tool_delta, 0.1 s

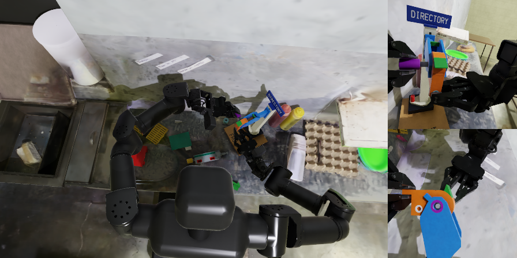R 221 1026 372, -43 1 90, 90 0 43, 8. L 210 964 432, 89 44 -9, -45 86 -22, 19. Camera 1284, 1 94 34, 100 -1 0

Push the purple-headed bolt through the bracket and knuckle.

R500500500500500500492 L500500500500500500481
